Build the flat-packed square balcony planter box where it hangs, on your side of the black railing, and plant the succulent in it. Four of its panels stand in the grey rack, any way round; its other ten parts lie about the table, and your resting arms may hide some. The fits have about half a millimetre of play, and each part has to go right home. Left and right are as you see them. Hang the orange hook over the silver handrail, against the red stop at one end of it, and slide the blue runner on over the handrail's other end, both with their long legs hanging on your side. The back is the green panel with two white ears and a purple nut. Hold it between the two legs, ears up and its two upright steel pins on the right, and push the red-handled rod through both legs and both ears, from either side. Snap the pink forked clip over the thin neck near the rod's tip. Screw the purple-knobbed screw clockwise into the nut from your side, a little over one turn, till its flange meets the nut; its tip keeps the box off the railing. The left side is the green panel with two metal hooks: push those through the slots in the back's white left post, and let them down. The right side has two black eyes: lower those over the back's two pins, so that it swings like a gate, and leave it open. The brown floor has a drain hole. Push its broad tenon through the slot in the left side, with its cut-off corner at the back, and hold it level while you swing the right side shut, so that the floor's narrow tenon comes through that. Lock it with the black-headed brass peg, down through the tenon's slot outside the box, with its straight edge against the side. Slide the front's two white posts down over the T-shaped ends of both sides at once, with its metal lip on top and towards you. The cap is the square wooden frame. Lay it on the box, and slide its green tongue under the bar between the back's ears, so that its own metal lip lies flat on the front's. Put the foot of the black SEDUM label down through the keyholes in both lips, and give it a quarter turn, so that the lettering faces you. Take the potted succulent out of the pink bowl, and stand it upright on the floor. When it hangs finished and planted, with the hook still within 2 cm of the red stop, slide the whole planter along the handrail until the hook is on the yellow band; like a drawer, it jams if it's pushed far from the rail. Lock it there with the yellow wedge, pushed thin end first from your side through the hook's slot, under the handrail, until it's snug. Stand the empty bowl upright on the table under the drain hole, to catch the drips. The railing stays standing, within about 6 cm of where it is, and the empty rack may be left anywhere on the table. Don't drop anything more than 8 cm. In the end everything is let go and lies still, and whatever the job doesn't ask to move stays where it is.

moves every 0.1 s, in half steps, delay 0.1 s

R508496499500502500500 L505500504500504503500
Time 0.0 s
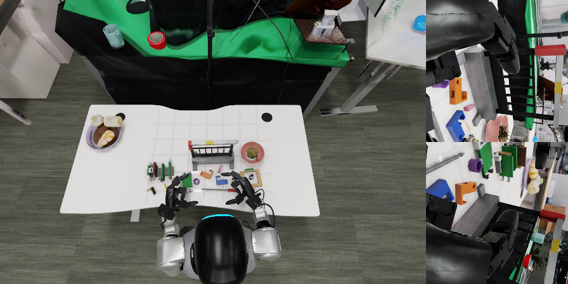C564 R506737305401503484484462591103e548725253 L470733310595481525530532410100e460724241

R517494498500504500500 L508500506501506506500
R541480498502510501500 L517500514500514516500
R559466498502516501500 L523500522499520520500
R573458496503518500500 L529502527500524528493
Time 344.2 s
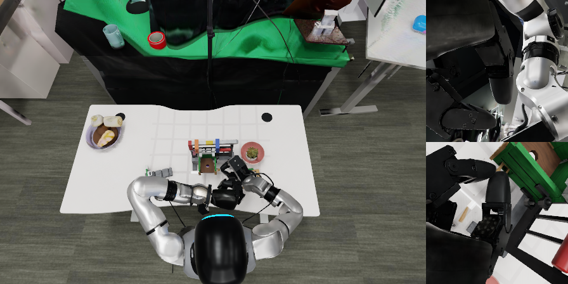C564 R503736325408538497510531594000e565705283 L518696303543539582418479553016e445664292

L501444540499486467505
L497444541497486469505e485516496
L489440548500484466505
L491446542500486472505
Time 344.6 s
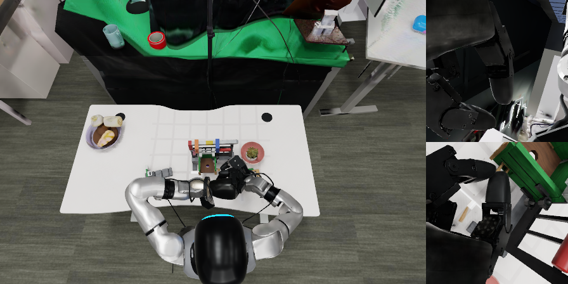C564 R503736325408538497510531594000e565705283 L517687311541534585411496545017e443665291

L487444544503484471505
L480440549501482467505
L480446546502484470505
L474444546503482469505
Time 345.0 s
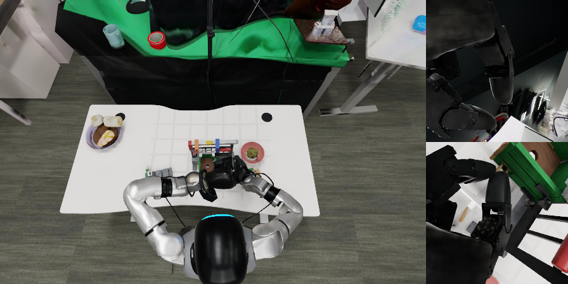C564 R503736325408538497510531594000e565705283 L515680319537528589407509536017e441667290

L469442550504480467505
L470446545504482470505
L466446547504482470505
L459442549506480468505
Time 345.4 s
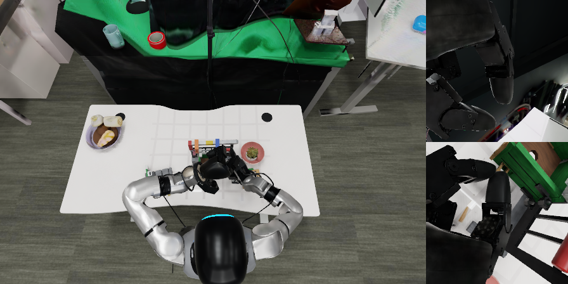C564 R503736325408538497510531594000e565705283 L510674327531522592406522526018e439669289

L461446543506480471505
L457446542506480471505
L451444543507480470505
L452448538506480471505
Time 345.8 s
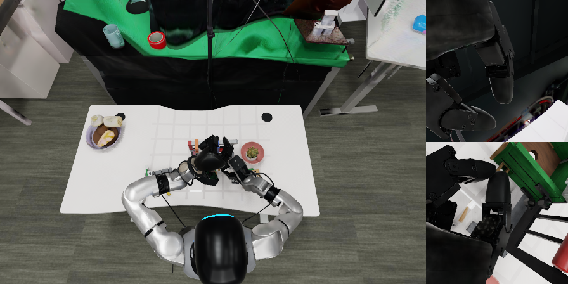C564 R503736325408538497510531594000e565705283 L503668334523517596408535516018e439670289

L448446537509480471505
L442444538508478468505
L445448535509480471500
L442448532509480471505
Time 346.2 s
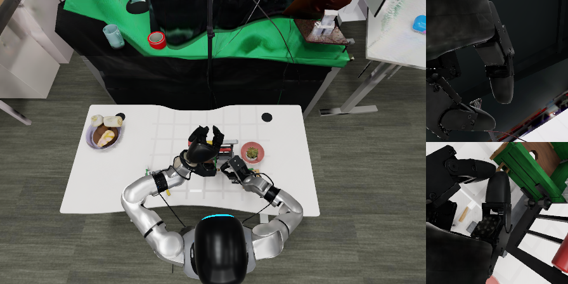C564 R503736325408538497510531594000e565705283 L495663341513513598412547506019e438672288

L435448531510478469500
L439450527510480472500
L434450523512480471500
L430448522513478469500
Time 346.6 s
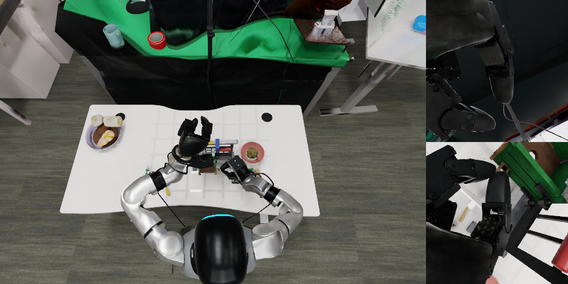C564 R503736325408538497510531594000e565705283 L486657346503508600419559498019e437673288

L434452520510480472500
L432452516512480471505
L436456511510482472500
L434458510513482472500
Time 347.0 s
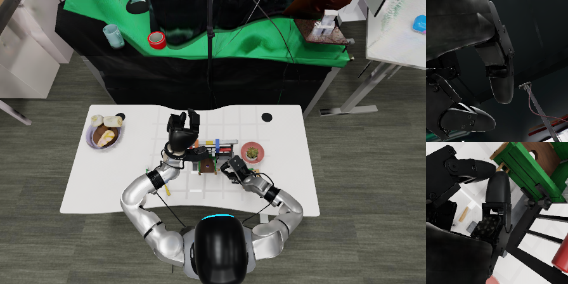C564 R503736325408538497510531594000e565705283 L476653350493505600428569491020e436674287

L454464506511488481500
L459468502510490482500
L466470500508492484500
L464472499508492484500
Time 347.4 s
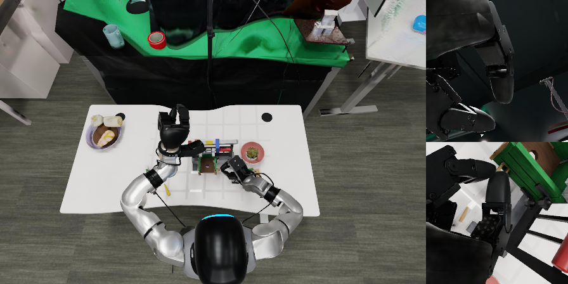C564 R503736325408538497510531594000e565705283 L469650351486503599436576489020e436675287

L467472499509492486500
L471474497507492488500
L473476498507492488500
L473478498507494488500
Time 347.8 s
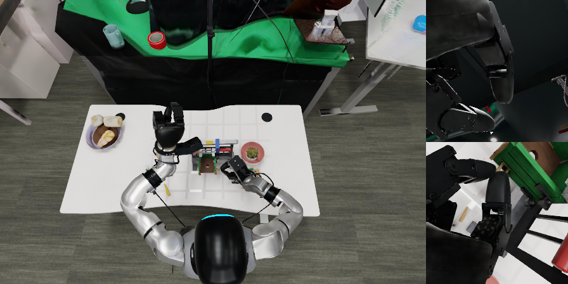C564 R503736325408538497510531594000e565705283 L465648352482501598440579488020e436675287

L474478499507494488500
L478478498507496488500
L484480497505496491500
L490484497505498494500
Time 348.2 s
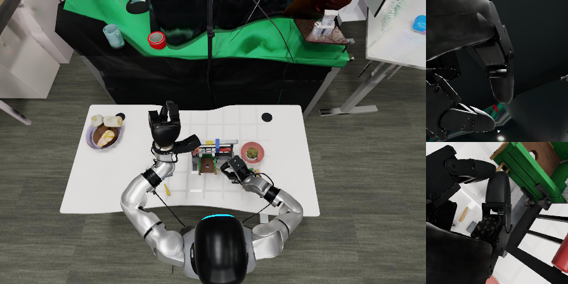C564 R503736325408538497510531594000e565705283 L461647352479501598444582487020e436676287

L493486496504500495500
L494484495504500495500
L494484495504500495500
L494484495505500494500
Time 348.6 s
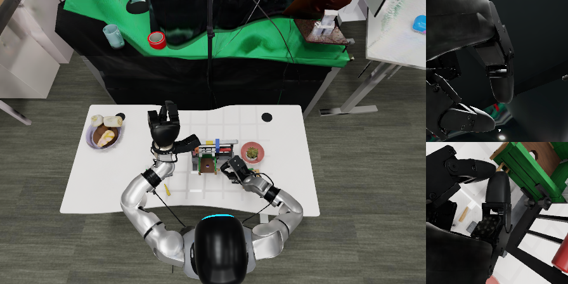C564 R503736325408538497510531594000e565705283 L461647352479501598444582487020e436676287

L495488496504500495500
L497492497
hold
hold
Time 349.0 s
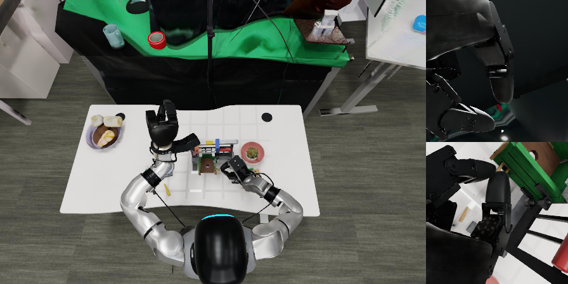C564 R503736325408538497510531594000e565705283 L460645352479500598446583488020e436676287

hold
L473490501506492490500
L445480501510484479500
L442480501508484478500
L437480497509484476505
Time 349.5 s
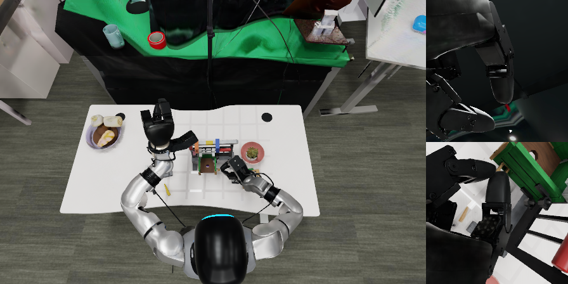C564 R503736325408538497510531594000e565705283 L455643351474498597452587489020e436676287

L433480493512484471505
L443484494509486476505
L442482491511486475505
L436480486513486472505
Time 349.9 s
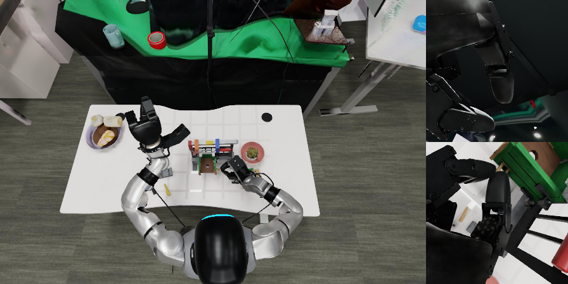C564 R503736325408538497510531594000e565705283 L445640350465497594467594491021e436677287

L426476480520484464505
L426476477521484463505
L432478475521486463505
L437478473521488463505
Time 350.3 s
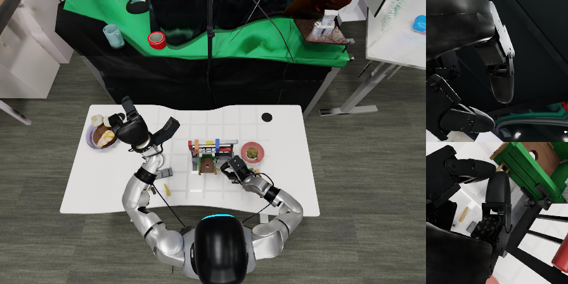C564 R503736325408538497510531594000e565705283 L433636347456495590487599500021e436678287

L445482469522492464505
L449482470522492464505
L456484468524494465505
L460484469524496465505
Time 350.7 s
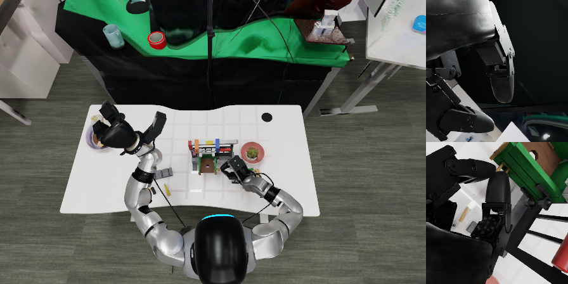C564 R503736325408538497510531594000e565705283 L422632341449494586510599513022e437678288

L466484469527498465505
L470486470527500465505
L473492473525502466505
L473496473524502465505
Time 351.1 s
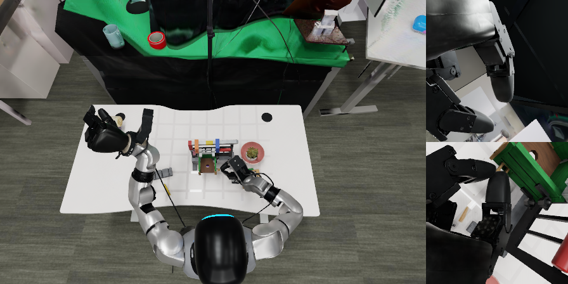C564 R503736325408538497510531594000e565705283 L415631336446493584531591528023e439678290

L477504478522502464505
L481510482522502464505
L481526489517502464506
L480538493512502463505
